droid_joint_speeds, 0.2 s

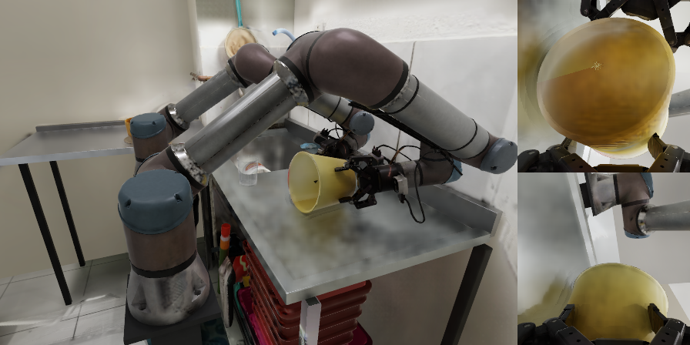R joints 84 -36 64 -40 -72 -79, 482 -125 91, -89 41 -19, -12 19 97, 88. L joints 66 -34 61 -43 -138 -109, 481 1 91, -90 -40 -19, -12 -19 97, 88. Camera 8 -755 442, 33 87 -38, 94 -35 0

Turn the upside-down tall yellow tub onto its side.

[-0.01, 0.02, 0.00, 0.01, 0.01, 0.02, 0.00, 0.00, 0.01, 0.00, -0.01, 0.00, 0.00, 0.00]
